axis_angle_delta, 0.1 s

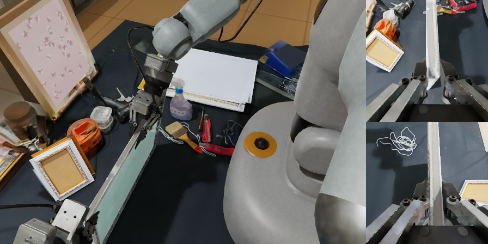R 428 177 323, 12 69 -72, 98 3 19, 16. L 421 375 321, 15 -72 -68, -98 -2 -19, 16. Camera 139 528 924, 25 -60 -76, -93 -38 0

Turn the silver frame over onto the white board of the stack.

right position: 0.0 0.0 0.0; gripper: 0.0
left position: 0.0 0.0 0.0; rotation: 0.14 -0.98 -0.13 0.2; gripper: 0.0
